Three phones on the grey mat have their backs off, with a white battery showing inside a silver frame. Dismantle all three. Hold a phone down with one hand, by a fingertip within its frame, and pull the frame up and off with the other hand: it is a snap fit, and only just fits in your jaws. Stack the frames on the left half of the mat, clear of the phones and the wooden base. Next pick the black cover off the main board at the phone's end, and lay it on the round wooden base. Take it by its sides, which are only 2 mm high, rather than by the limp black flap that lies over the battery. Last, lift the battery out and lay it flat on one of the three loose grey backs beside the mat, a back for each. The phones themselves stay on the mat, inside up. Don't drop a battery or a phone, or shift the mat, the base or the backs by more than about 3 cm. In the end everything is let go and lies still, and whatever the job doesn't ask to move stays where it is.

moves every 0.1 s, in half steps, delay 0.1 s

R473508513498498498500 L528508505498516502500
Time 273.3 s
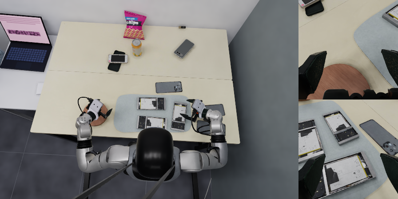C570 R547725322423547543548499588082e577707257 L441729328543557570580512441082e429708252

R449518525497496495500 L557516511496530501500
R456516520497496495500 L549514509496526501500
R452522520495496495500 L550518507493530503500
R443524524495496493500 L560522507493536505500
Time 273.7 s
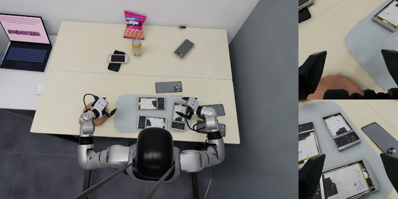C570 R541726325423548541547499589082e575708261 L449731329552558563572510431082e429708256

R454518520497498493500 L548516507495528503500
R454524518495498493500 L550522505493528503500
R443526524495496493500 L560522507493534505500
R453518522497496495500 L548518507495528505500
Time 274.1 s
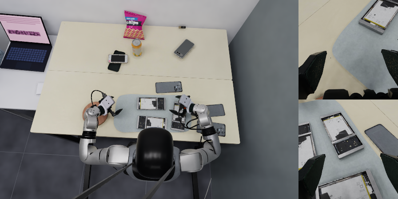C570 R532729329423551539545500589082e572710267 L459733331563559550557509419082e430708262

R457524523495498493500 L548522505493530505500
R446526527495496493500 L558524507491534504500
R451520522497496493500 L548518507495528503500
R455522522498498491500 L550522503493530503500
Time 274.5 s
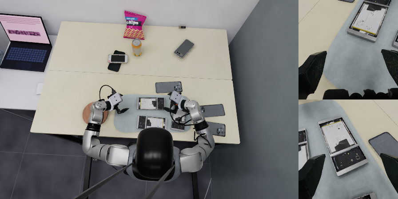C570 R521733334423554535542500591082e566711275 L470736333571562534539507408082e432709272

R447524525496496491500 L560522507493536503500
R451516522497496495500 L549514509495528503500
R461520521497498493500 L540520503495526505500
R460520521497498493500 L542518504495526503500
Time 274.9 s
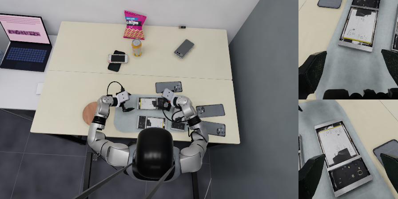C570 R514736338425557533541501591082e561711280 L478739333575563521524504403082e436709279

R451514523499496494500 L549514509497528504500
R473510515499498494500 L528512505497518504500
R475508512 L524510502497516504500
R475506512501496496500 L524506504500516502500
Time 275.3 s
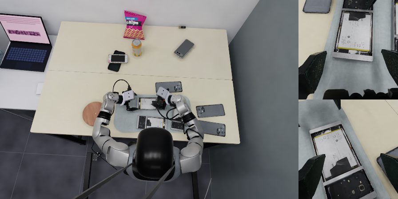C570 R508739341426559531540502592082e555711284 L484742334576564510511501401082e441709285

R471504513501496496500 L527504507500516502500
R477502512 L521502506500514502500
R478502510 L519502506500512502500e510484522
R480500510503496496500 L517500505500510502500e509484520
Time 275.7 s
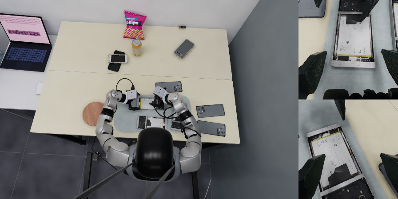C570 R505740342426561530539502592082e552710287 L488743334576565503503500400082e444709289

R478500510503496496500 L520498504500510500500
R478500508 L522498504500510498500
R483498505 L517496505500510498500
R487496504 L509494504
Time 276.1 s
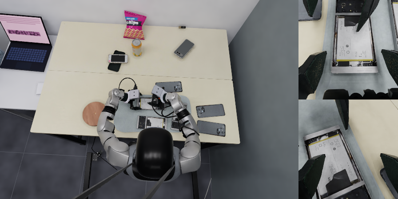C570 R502741344427562529539502592082e550709288 L491744335576565498498499400082e446707291

R491492504 L506494503
R489492504 L506494503
R489490502 L506492503
R489492502 L506492503
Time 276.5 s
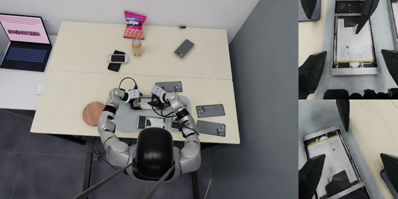C570 R502741344427562529539502592082e549709288 L491744335576565497497499400082e447707292

R492494501 L506494503
R496494501 L504496503
R496496499
hold
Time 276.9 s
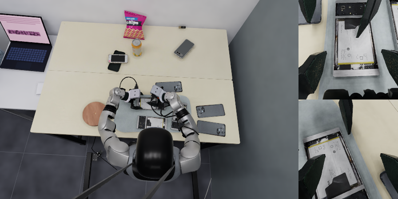C570 R501740344427562530538501592082e549709289 L491743335576565497496499400082e447707292

hold
hold
R500510500500498500500 L500502498502498500500
R500520500 L499506496
R502528500 L499512494
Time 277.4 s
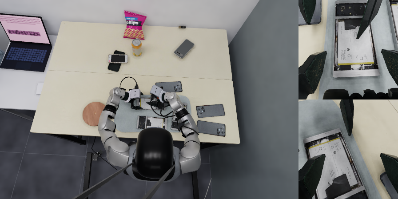C570 R501741344427561529537500593082e549709289 L492744335576564497496500400082e447707292

R504530501498498500500 L495516495500496500500
R504522499 L496512497
R505522497 L498514498
R503518496 L498514500
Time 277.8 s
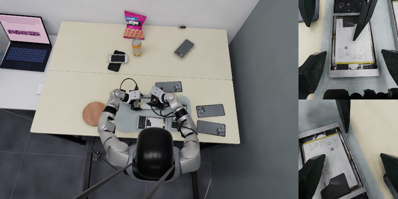C570 R501745344427561529537500593082e548710289 L492745334576565498497500400082e447708291

R505520495496500499500 L498518500
R507522493 L496520499
R510522492494500497500 L498520500
R510522490494500497500 L498518500
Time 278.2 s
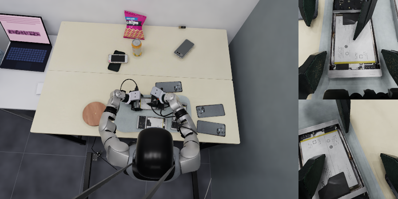C570 R501746345426561529536500593082e547710289 L492748334577564498497500400082e448708292

R510522490493502495500 L498514500e499494504
R510522490493502495500 L498506500e495492503
R510522490493502495500
R510522490492502497500
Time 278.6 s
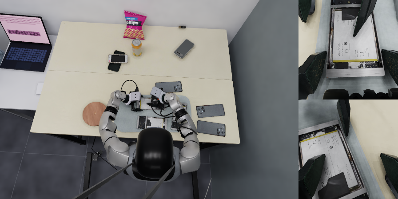C570 R501746344426561528536500593082e547710289 L491750334576565498497500400082e448708292

R510522490492502497500
R510522490493502495500
R510522490493502495500
R510522490493502495500
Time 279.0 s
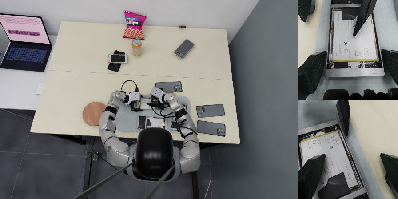C570 R501746344426561528536500593082e547710289 L491750334576565498497500400082e448708292

R510520490492502497500
R510520490492502497500
R510520490492502497500
R512526488491502494500 L498502500500500500479
R515532486491502494500 L498502500500500500479
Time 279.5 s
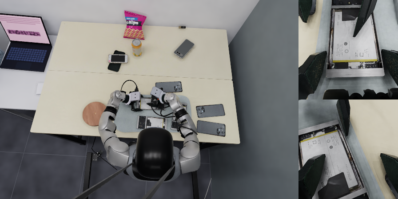C570 R501746344426561528536500593082e547710289 L491750334576565498497500400079e448708292

R515532486491502494500 L498502500500500500486
R515530486491504494500 L500502500500500500486
R515530486489504494500 L500502500500500502486
R515528486491504494500 L498496500
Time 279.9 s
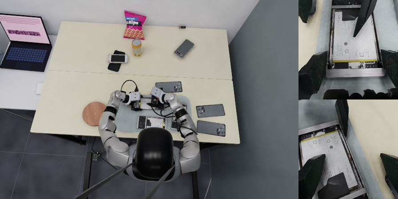C570 R501746345426561528536500593082e547710289 L491750334576565498497500400076e448708292

R515530486491504494500 L500492500
R515528486491504494500 L500486500
R515530486491504494500 L500484500
R515530486491504494500 L500486500
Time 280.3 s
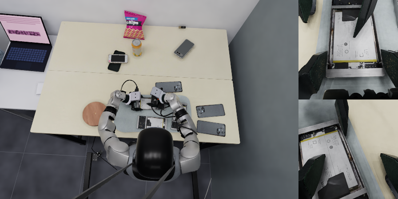C570 R501746344426561528536500593082e547710289 L491749334575566498498500400076e447708292

R515530486491504494500 L500488502
R515530486491504494500 L500494502
R515530486491504494500 L502494502
R515530486491504494500 L502494502
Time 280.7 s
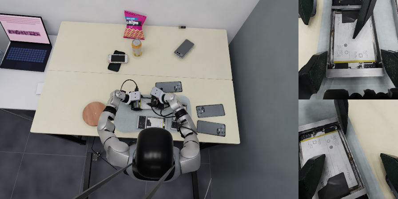C570 R501746344426561528536500593082e547710289 L491748334575566498497500400076e447707292

R515530486491504494500 L502494502
R515528486491504494500 L502496502
R515530486491504494500 L500496502
R515530486491502494500 L502496502
R514530488491502494500
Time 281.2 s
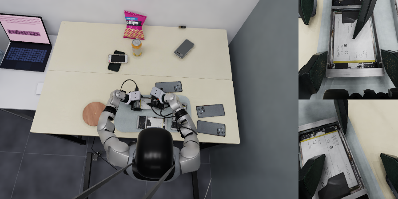C570 R501746344426561528536500593082e547710288 L491748334576565498497500400076e447707292

R517530487489504494500
R516528489489504494500
R515528486491504494500
R515530486491504494500
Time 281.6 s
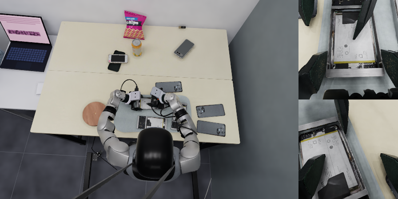C570 R501746344426561528535500593082e547710289 L491748334576565498497500400076e447707292

R510516492494502497500
R502504498498502500500
R505492497
R507482495498500500500
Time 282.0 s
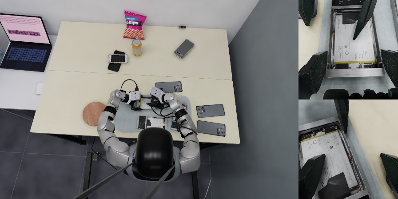C570 R501746344426561528536500593082e548710289 L491748334576565498497500400076e446707291

R511470494 L494488497498492500490
R516466491 L491474492498484500490
R519464485 L489478484498472498490
R518462479 L488488477500464498490
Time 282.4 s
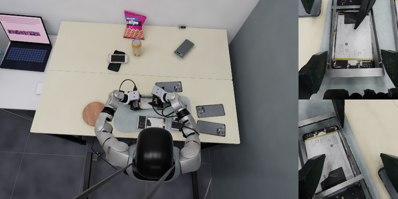C570 R504742344428563529536499593082e550709288 L490745333575566503504500400076e443707289

R511474463 L486492475500458498490
R503486452497500506500 L484490479502456498490
R497494449497500506500 L483490481502456498490
R499496453 L479492482502456498490
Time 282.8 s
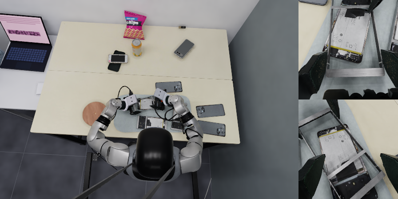C570 R506738337427562527535500594082e555711284 L486745329572566521529499404076e435708278

R498498455497502504500 L479492482502456498490
R500498455 L475494479502454500490
R500498455497502504500 L473494479502454500490
R500500453 L473494479502454500490
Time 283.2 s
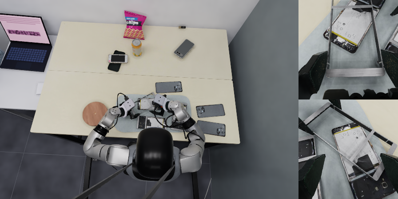C570 R505738329426562527536501593082e558714279 L482745326564566540554499416076e432710268

R500502453497502504500 L473496479502454500490
R500502453 L471498478502454500490
R500502453495502503500 L472498476502456500490
R500502453 L470500476500456502490
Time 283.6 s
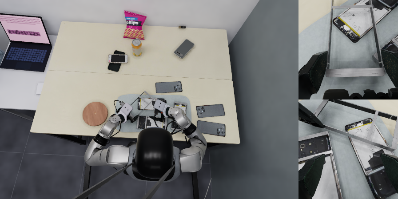C570 R505739320426561527536503593082e560717273 L477744322549565558577500436076e434714257

R500504453 L470500474500454502490
R501504451 L469502472500454502490
R501504451495502503500 L469504470500454502490e528512450
R501506449 L469504470497456504490e527508454
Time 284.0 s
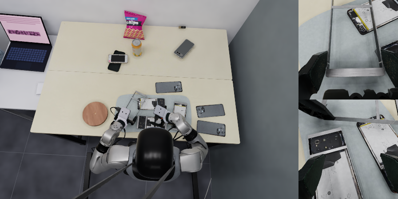C570 R505739314425561527537503593082e561718268 L473743319533565569590500457076e439718249

R501506449 L473506469498456502490
R501506449 L476506467498456500490
R499506453 L476514467498460502490
R498508457496500501500 L479516472498466502490
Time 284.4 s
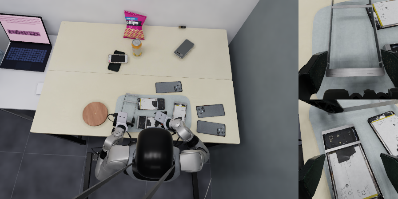C570 R504739305425560527537505593082e562720261 L467744315511565575599500486076e446720241

R499508463 L484518477498472502490
R502508476 L493514482498484502490e504492480
R502508478 L500516488498494502490e492490486
R502508478 L505522487
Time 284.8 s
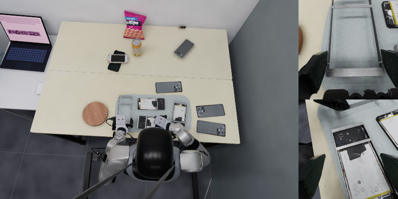C570 R504739301424559527537505593082e563720258 L464744314500563577600503498076e449720238

R503510474 L509526485494498497490
R503510474 L505526487
R501510474494500501500 L502526488
R500508478 L505524487
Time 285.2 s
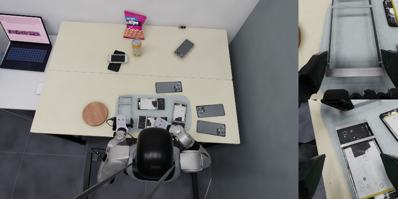C570 R504739298424559527537506593082e563720256 L464747314500564577600501499076e447719237

R501506484 L505518487e491490492
R500506488 L505514487e491492494
R500506490 L505514485
R502508490 L507514483494500497490
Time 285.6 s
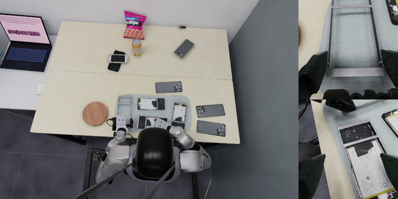C570 R504739298424559527537506593082e564720255 L464748314500564577600502499076e446719237

R500508488 L507512485494502499490
R499506492 L504508489
R499502494 L501504494
L501504496
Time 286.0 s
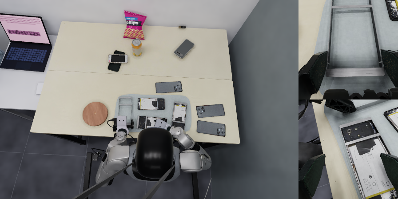C570 R504740297424559526537508592082e564720254 L465749312501565576600501498076e446718236

hold
hold
hold
L498500500500500500514
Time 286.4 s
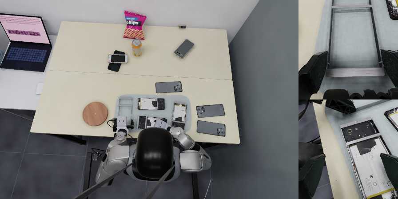C570 R504740296424559526537508592082e564720254 L465749312501565576600501498076e446718236

L498500500500500500507
L500500500500500500505
hold
hold
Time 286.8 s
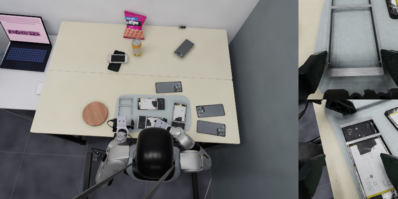C570 R504740296424559526537508592082e564720254 L465749312501566575600501498081e446718236

hold
L500486500
L500470500
L510464500500512498500
L520466500500526498500
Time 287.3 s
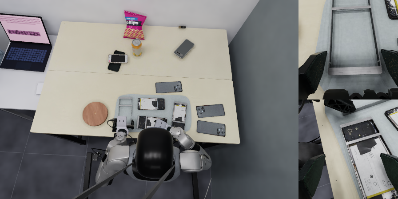C570 R504740296424559526537508592082e564720254 L465747311501566575600502497081e445718237

L527478499500538500500
L533486498500542498500e448468519
L533492498500544498500e447464521
L537496499501544494500
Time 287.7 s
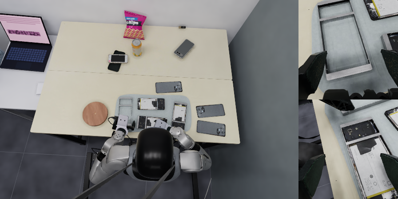C570 R504740296424559526537508592082e564720254 L469744311517566573597503475081e439715240

L537500499499544494500
L533498500500544498500
L530498502502544500500
L531500500502544500500
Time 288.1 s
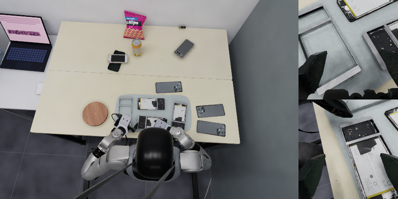C570 R504740296424559526537508592082e564720254 L477744310540566563584501446081e432709245

L529500499500542498500
L529500499500542498500
L529500499500544500500e482478543
L528500501502544500500e485480546
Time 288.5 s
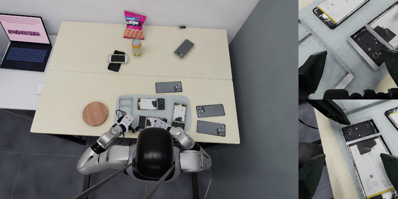C570 R504740296424559526537508592082e564720254 L483744309557566550566500425081e428706252

L529500499500544500500
L529500499500542500500
L527500499500544500500
L525502498500544500500
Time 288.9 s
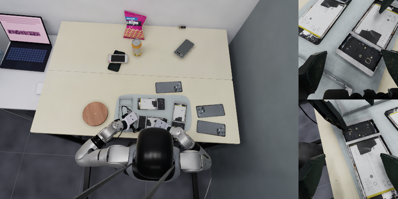C570 R504740296424559526537508592082e564720254 L489743308569565532543500410081e427704260

L523504498502544502500
L522502500502544502500
L522502500502540500500
L520502502500534500500
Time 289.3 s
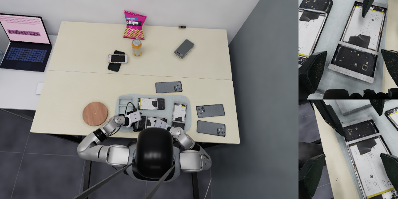C570 R504740296424559526537508592082e564720254 L493744306574565514519500402081e428705267

L516502501500528500500
L513498505502526500500
L513498506502524500500
L515498509504524501500
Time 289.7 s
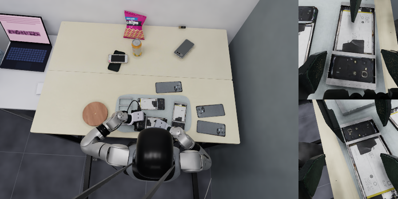C570 R504740296424559526537508592082e564720254 L497745305576565499500498400081e431706272

L511498508504520501500
L504496509504510501500
L500494510
L502492513
